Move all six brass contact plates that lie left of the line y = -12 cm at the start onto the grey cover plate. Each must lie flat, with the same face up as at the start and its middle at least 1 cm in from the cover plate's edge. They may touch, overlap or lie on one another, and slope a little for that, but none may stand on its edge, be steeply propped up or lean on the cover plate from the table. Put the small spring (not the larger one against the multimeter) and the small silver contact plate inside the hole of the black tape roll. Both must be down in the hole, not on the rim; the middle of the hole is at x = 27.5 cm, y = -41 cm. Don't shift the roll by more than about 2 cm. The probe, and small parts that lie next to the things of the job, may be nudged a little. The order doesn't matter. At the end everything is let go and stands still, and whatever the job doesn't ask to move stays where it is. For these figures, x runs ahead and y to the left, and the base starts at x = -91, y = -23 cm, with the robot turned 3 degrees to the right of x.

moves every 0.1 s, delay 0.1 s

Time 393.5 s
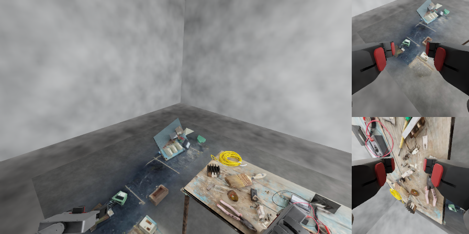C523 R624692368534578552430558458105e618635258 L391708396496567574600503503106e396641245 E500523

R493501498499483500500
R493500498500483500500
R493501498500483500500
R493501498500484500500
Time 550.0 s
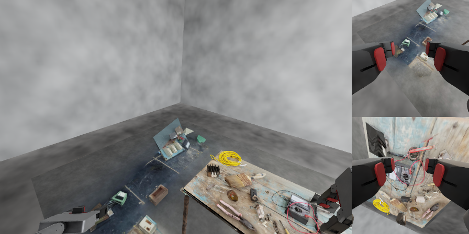C523 R687679373511596525452527417106e648602288 L391708396496567574600503503106e396641245 E500523

R496498500500501499500
R497499500
R497499500501501499500e502502496
R497498500e502503495
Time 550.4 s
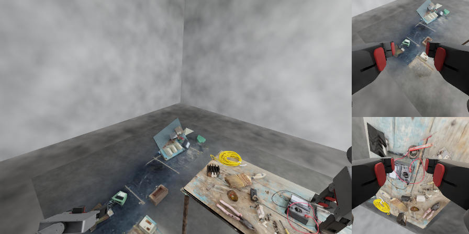C523 R684677373513596525451528417106e647603289 L391708396496567574600503503106e396641245 E500523

R496499500500501499500
R497499500
R498499500
hold
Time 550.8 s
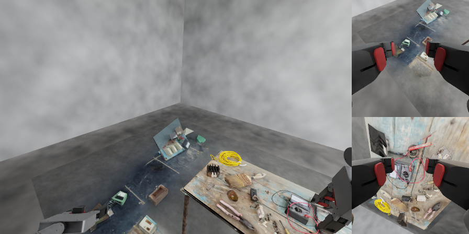C523 R684677373515596525450529418106e647604288 L391708396496567574600503503106e396641245 E500523

hold
hold
hold
hold
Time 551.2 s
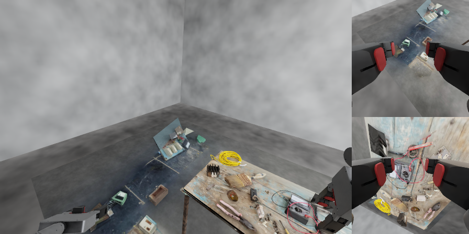C523 R684677373515596525450529418106e647604288 L391708396496567574600503503106e396641245 E500523

hold
hold
hold
hold
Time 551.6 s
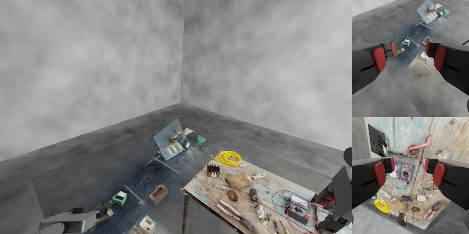C523 R684677373515596525450529418106e647604288 L391708396496567574600503503106e396641245 E500523

hold
hold
hold
hold
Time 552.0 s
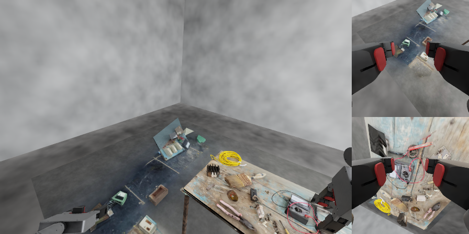C523 R684677373515596525450529418106e647604288 L391708396496567574600503503106e396641245 E500523

done
